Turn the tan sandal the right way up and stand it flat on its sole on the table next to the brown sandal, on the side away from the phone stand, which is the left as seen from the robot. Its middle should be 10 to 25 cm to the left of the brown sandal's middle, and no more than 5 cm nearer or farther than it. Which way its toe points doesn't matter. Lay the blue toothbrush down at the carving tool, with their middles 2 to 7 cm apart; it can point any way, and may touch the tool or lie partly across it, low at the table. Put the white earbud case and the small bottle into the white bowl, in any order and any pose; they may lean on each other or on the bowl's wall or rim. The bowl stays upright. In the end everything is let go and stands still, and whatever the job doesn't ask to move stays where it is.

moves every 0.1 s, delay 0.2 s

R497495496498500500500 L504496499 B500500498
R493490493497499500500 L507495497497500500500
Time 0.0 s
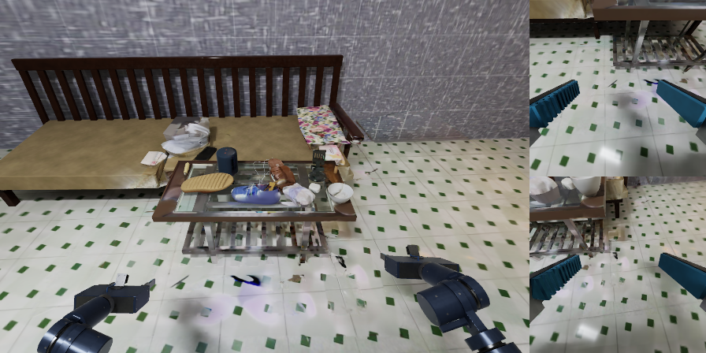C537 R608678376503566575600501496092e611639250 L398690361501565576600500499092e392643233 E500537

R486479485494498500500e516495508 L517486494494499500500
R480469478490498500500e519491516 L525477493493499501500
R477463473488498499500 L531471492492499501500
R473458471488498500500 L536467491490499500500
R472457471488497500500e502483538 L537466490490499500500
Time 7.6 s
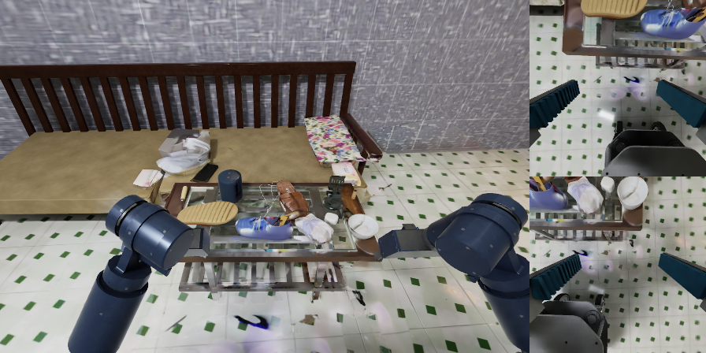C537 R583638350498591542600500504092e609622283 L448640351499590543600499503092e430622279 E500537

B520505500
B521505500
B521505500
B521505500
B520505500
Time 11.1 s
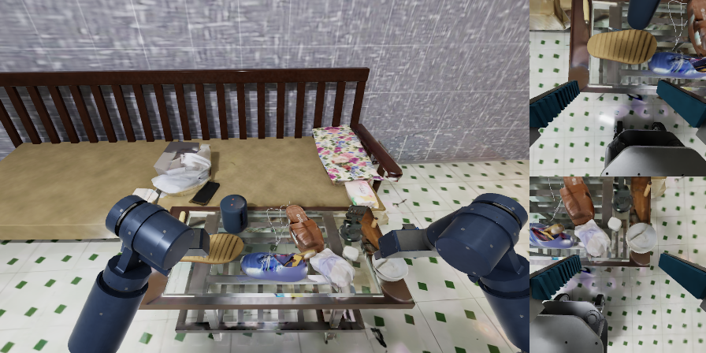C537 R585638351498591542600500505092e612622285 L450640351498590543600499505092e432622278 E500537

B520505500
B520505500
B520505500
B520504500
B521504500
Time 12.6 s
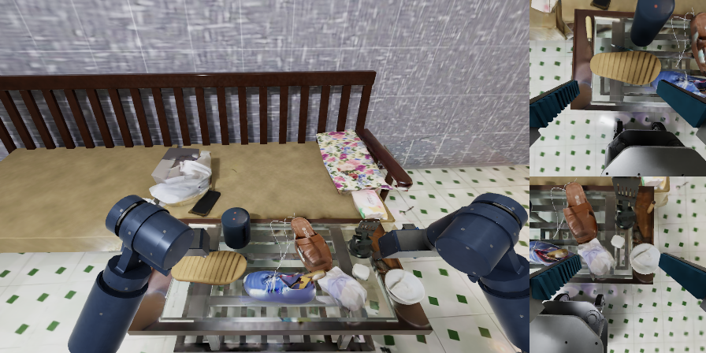C537 R583637350498591542600500503092e608621283 L448639352499590543600499503092e429621279 E500537

B520504500
B521504500
B521505500
B521505500
B521505500
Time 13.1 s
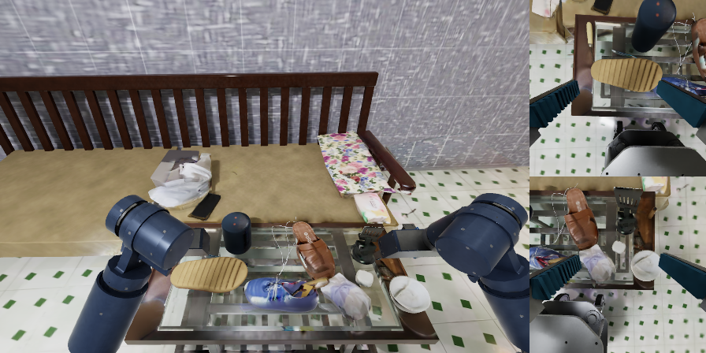C537 R584639352499591542600500503092e609623285 L449641355499590543600499503092e429623282 E500537

B520505500
B520505500
B520505500
B520505500
B520505500
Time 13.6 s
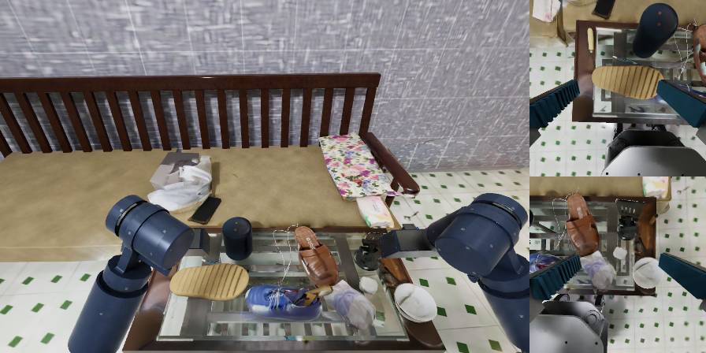C537 R586636350498591542600500505092e612620284 L451638350498590543600499505092e433620277 E500537

B520504500
B520504500
B520504500
B521505500
B521505500
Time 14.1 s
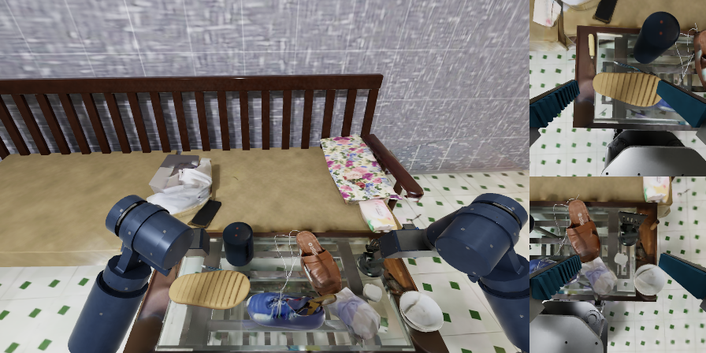C537 R582636349499591542600500503092e607620282 L447638352499590543600499503092e428620279 E500537

B521505500
B521505500
B520505500
B520505500
B520505500
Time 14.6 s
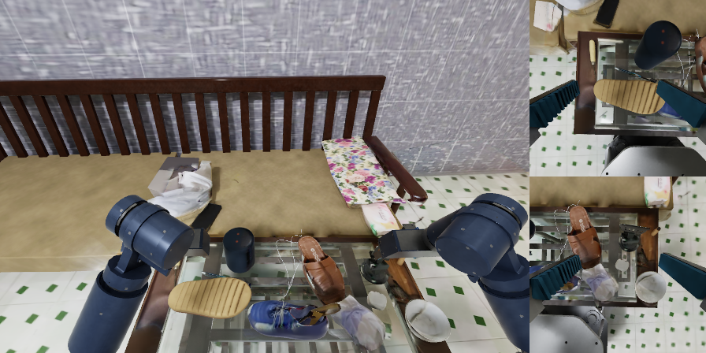C537 R581638348498591542600500504092e607621281 L446640350499590543600499503092e428622277 E500537

B520505500
B520504500
B520504500
B520504500
B521505500
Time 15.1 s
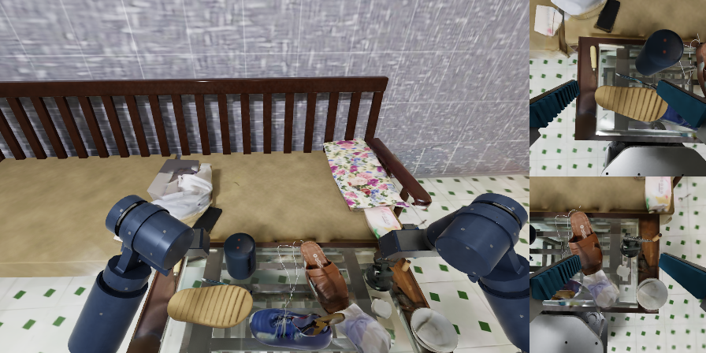C537 R583637351498591542600500504092e610621284 L448639352499590543600499504092e430621278 E500537

B516504500
B511503500
B506502500
hold
hold
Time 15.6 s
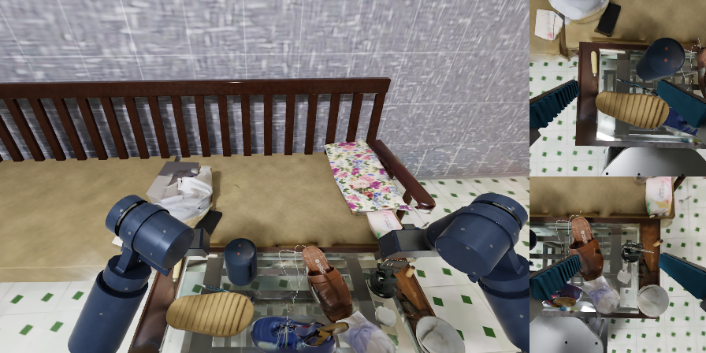C537 R584639347498591542600500504092e610622281 L449641349499590543600499504092e431623275 E500539

hold
E500628
E500628
E500581
E500521
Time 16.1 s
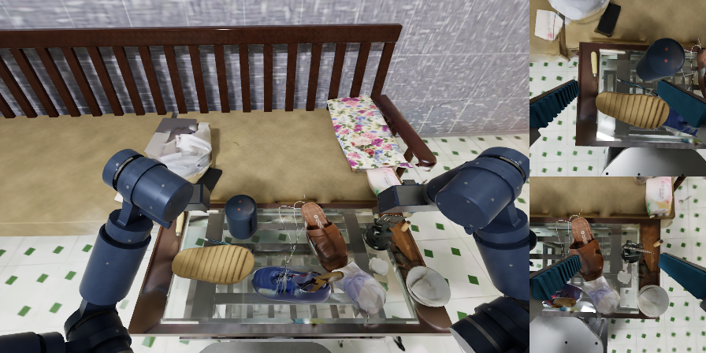C547 R582635345499591542600500503092e607619278 L447637348499590543600499503092e428619275 E500550

hold
hold
L499505499500496499500
L497509497500492498500
L493517494499484496500
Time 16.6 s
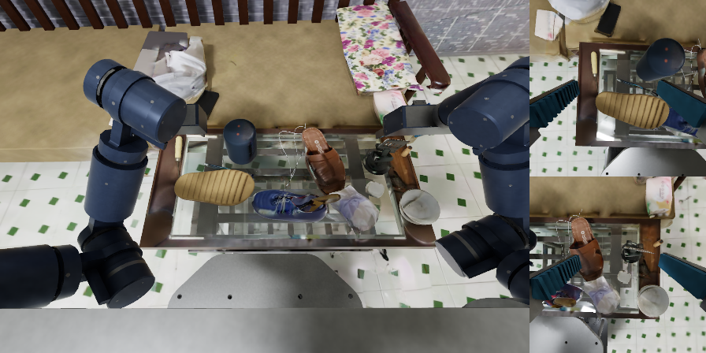C562 R581628349498591542600500504092e608612283 L446631350498590543600499507092e428613276 E500563

L490525493497477495500e493509492
L490529492497475494500e491509492
L488530491498474494500
L488530490497474494500
L489530491497474494500e496506491
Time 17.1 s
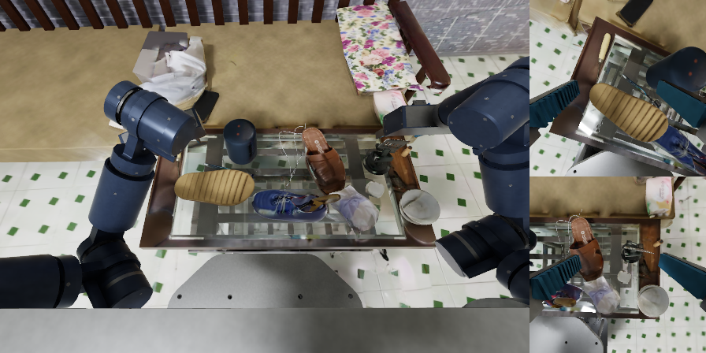C562 R581628349498591542600500504092e608612283 L441644346491592537587490548092e427617271 E500563

L490530491497473494500e492506494
L488531491497474494500
L489530491497473494500
L489530490497473494500
L490529491497475494500e489505497
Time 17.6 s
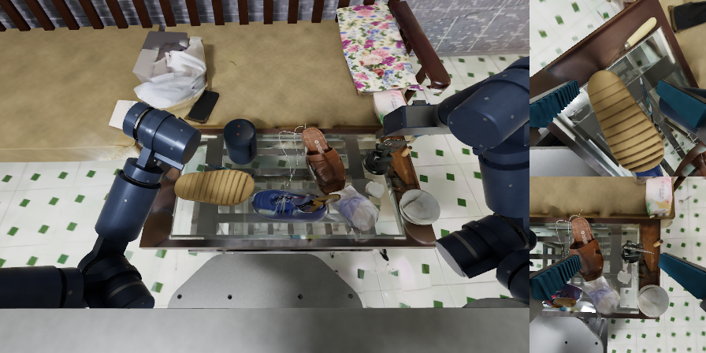C562 R581628349498591542600500504092e608612283 L434661342486596525549485586092e426620266 E500563

L490527492497476494500e485506500
L491519495498484497500
L496511496499490498500
L499505498500495499500e493503501
Le491502502
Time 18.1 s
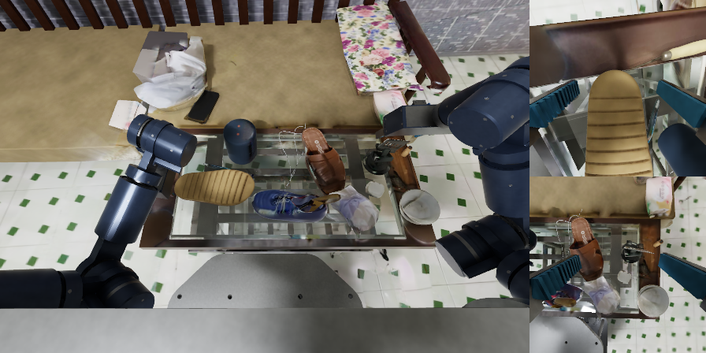C562 R581628349498591542600500504092e608612283 L430672338487598516512486598092e425622264 E500563

hold
hold
hold
L502506499
L503511499
L504516500499499500500
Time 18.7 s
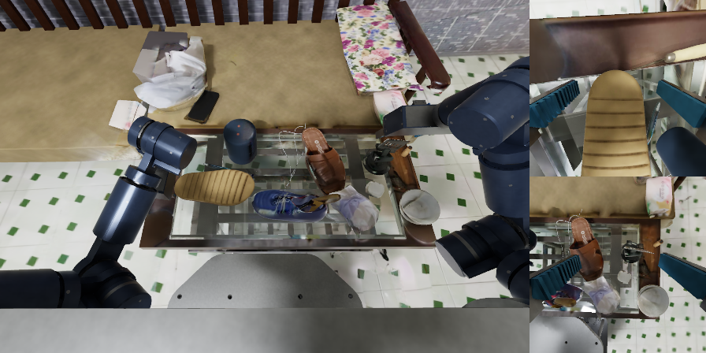C562 R581628349498591542600500504092e608612283 L430674338487598516511485598092e422622264 E500563

L505520501e488502504
L507517501e487503504
L507513500
L509508500
L509503500
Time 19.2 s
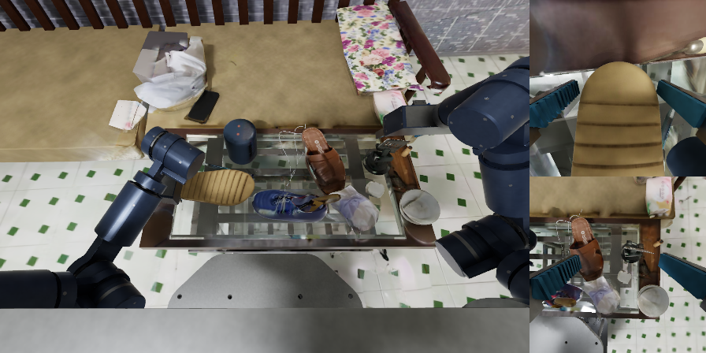C562 R581628349498591542600500504092e608612283 L433683338487598515510487599092e420623264 E500563

L505501500500500500460e496500504
L501500500500500500460e494501504
L499500500500500501460
L500500500500500501460
L500500500500500500460
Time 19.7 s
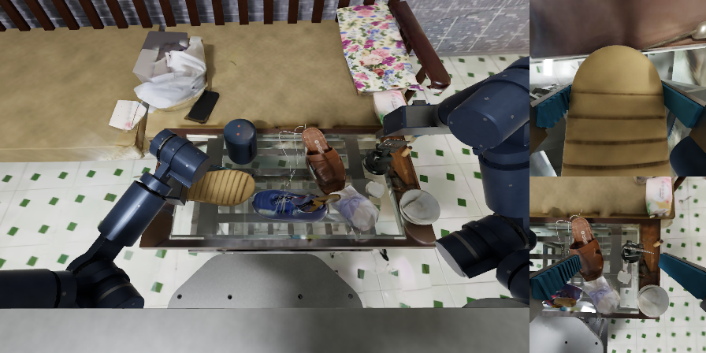C562 R581628349498591542600500504092e608612283 L436684338487598515510486599083e420623264 E500563

hold
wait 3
R497501500500500502500 L500493500
R494500499500501504500 L500487500
R486500498501501507500 L501474501
R479500498501501511500 L501462501501501499490
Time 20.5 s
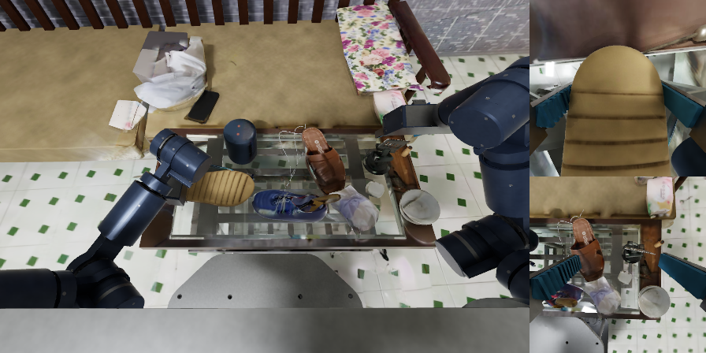C562 R580628349496590542600503504092e607613282 L436682337486598514510487599083e419623265 E500563

R472500497501502515500 L507462504505504496490e493499507
R466500496501502518500 L513466506508507493490e489502503
R464500496501501519500e491513484 L519472509512511489490
R464500496501501519500e491513481 L525478512515513486490
R465500496501502519500 L527480511516514485490
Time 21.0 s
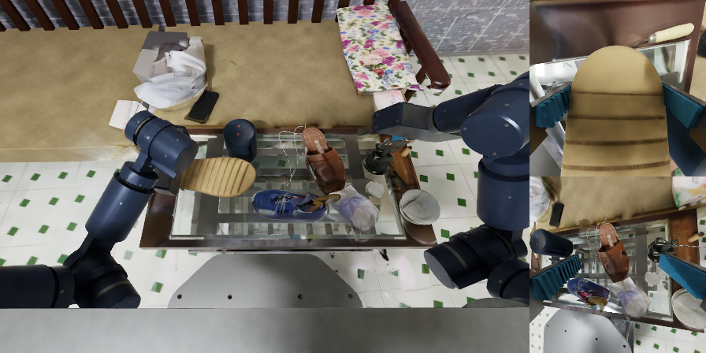C562 R564628348471584545595532501092e601618276 L442662341499596527519473594083e417623265 E500563

R464500495501502519500 L527480511517514485490
R464500495501502519500 L527480512517514485490
R464500496501502519500 L527480511516515485490
R464499496501502519500 L527480511516515485490
R464499495501502519500 L527480511516514485490
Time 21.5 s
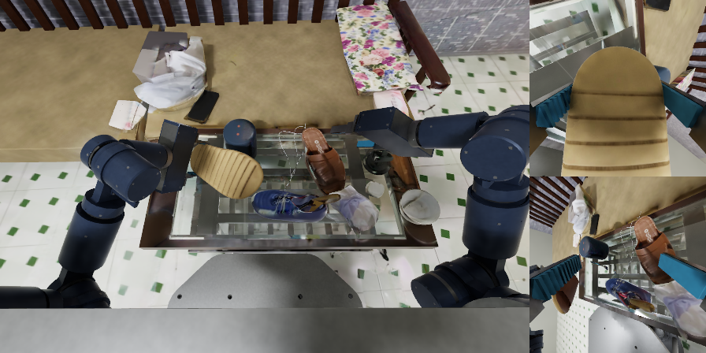C562 R545628346445568548577564499092e594625262 L457650347536578551531438572083e407629255 E500563

R464500495501502519500 L527479511516514485490
R465500495501502519500 L526479511516514484490
R465499495501502519500 L526479511516514484490
R465499496501502520500 L526478511516514484490
R465499496501502520500 L526477512516514484490
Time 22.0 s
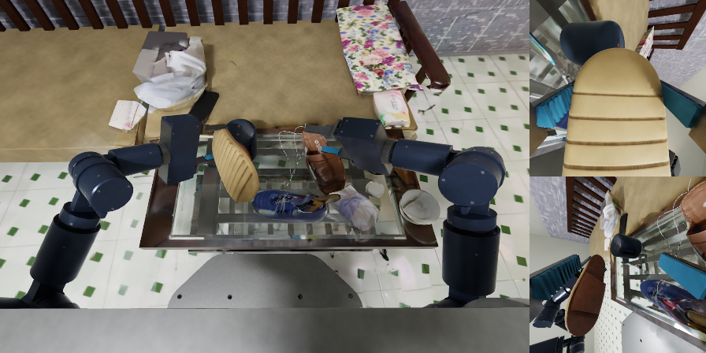C562 R525626344426542552549587499092e584629244 L472638353571544556525411538082e393630253 E500563

R465499495501502519500e496500473 L525477512516514484490
R465499495500502519500e504501478 L522480510513512486490
R482501497500501510500 L511487509506506491490
R482500498500501511500 L512487508506507491490
R485499499500501509500e511502496 L511490504506506493490
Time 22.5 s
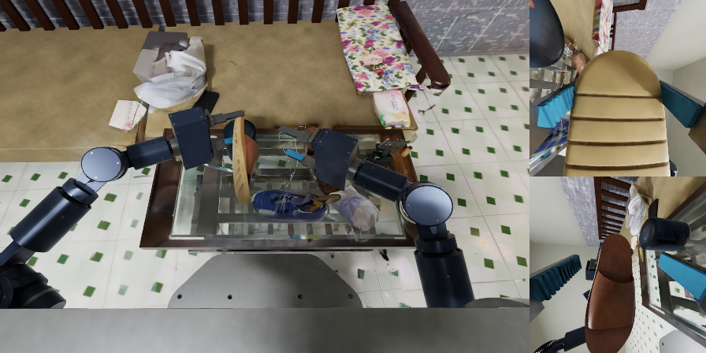C562 R508627341418517555519598499092e580630232 L484630358589512544509401509082e380624264 E500563

R487500498500501508500e517503498 L508488503502503493490
R483500498502502510500 L508492503504504495490
R485500498499501508500 L505495502502503497490
R491500499499500505500e516502505 L502497501
R496500500e518503506
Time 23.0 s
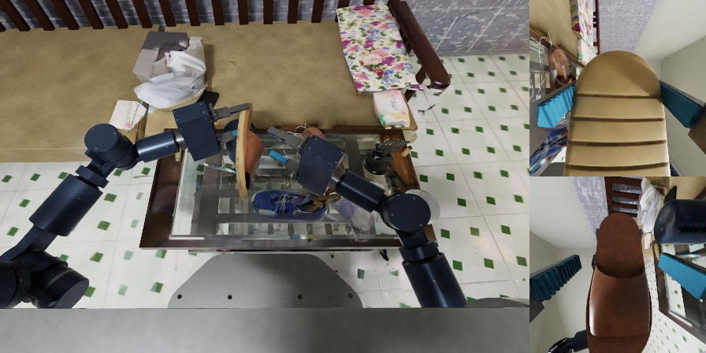C562 R500626340418502557502600500092e583630230 L488626360593500537500400500082e387623268 E500563

hold
hold
hold
R494501499500501500500
R489502498501502500500
R486501498e503500503
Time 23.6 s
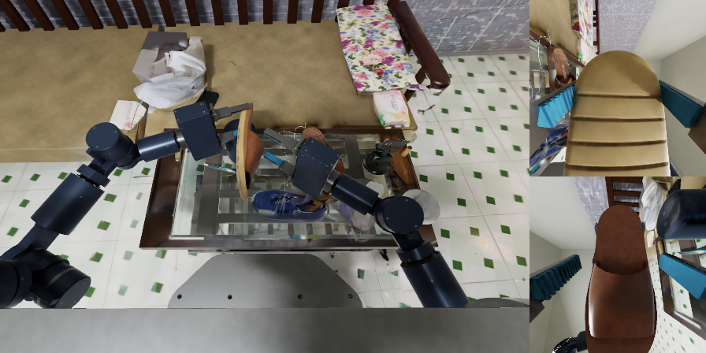C562 R498625341418499557499600501092e586630231 L488626360593500537500400499082e387623269 E500563

R484501499e506500507
R487501500
R489499500
R494499500500501500495e505500504
R499500500500501500495e509501504
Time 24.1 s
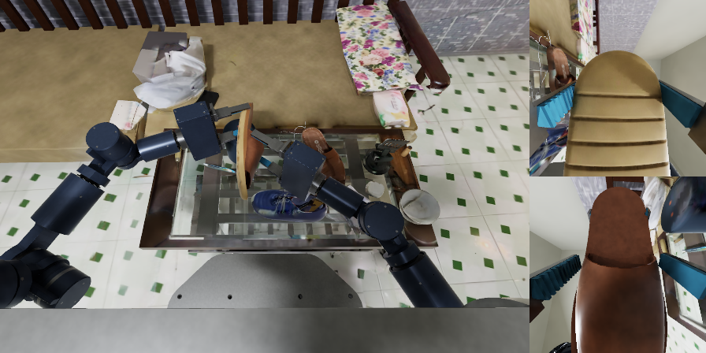C562 R490627340419499558500600501092e585630232 L488626360593500537500400499082e387623269 E500563

R500501500500500500490
R500500500500500500495
R500500500500500499495
R500500500500500500495
R500500500501500500505
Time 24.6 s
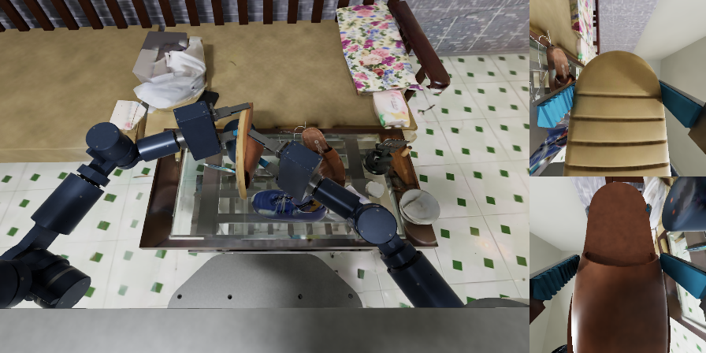C562 R490627340419499559499600500091e586630233 L488626360593500537500400500082e387623269 E500563

hold
hold
hold
L500500500500500500514
L500500500500500500511
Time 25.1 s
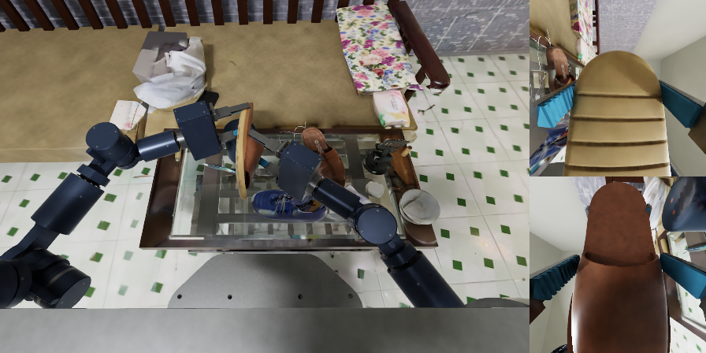C562 R490627340419499559499600501091e586630233 L488626360593500537500400500082e387623269 E500563

L499500500500500500508
hold
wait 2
L495500498
L489500495
R502501503500499497500 L476500490
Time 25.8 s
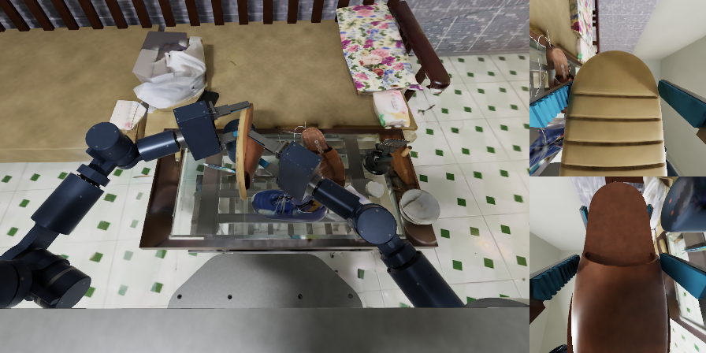C562 R490627339419499559500600501091e586630233 L488625360593499537500400499092e385623267 E500563

R503502506501498493500e505500510 L465501486
R507506513504497485500e504500519 L466507489495498503500
R510508518506495479500 L470513492490496506500
R512509522506494476500 L477520497485493510488
R513509523506494474500 L485525501481491513488
